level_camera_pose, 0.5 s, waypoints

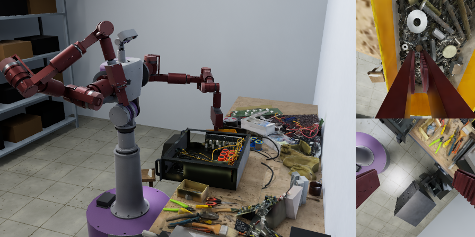R -230 422 1368, 24 97 -10, 35 -18 -92, 92. L 230 802 1914, 1 100 0, 9 0 -100, 6. Camera 835, 0 34 94, 100 0 0
R443606592524597490535482408092 L557700728501600500509500400006

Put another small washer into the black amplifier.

L553683714508600498488499401002
